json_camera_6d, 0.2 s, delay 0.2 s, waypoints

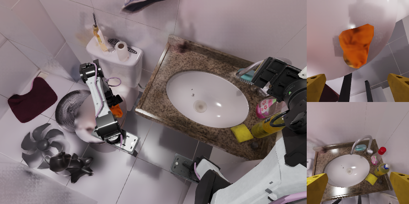R 305 -49 397, 41 -39 83, 85 49 -19, 94. L -287 26 1270, -2 34 94, 82 -53 21, 94. Camera 814, 0 -36 -93
{"right": {"position": [0.305, -0.049, 0.397], "rotation": [0.327, -0.782, -0.531, 0.854, 0.485, -0.189], "gripper": 0.094}, "left": {"position": [-0.287, 0.026, 1.270], "rotation": [-0.572, -0.776, 0.265, 0.820, -0.534, 0.208], "gripper": 0.094}}

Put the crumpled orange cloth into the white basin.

{"right": {"position": [0.305, -0.049, 0.397], "rotation": [0.325, -0.781, -0.534, 0.854, 0.485, -0.189], "gripper": 0.094}, "left": {"position": [-0.283, 0.037, 1.267], "rotation": [-0.587, -0.751, 0.302, 0.809, -0.545, 0.219], "gripper": 0.094}}
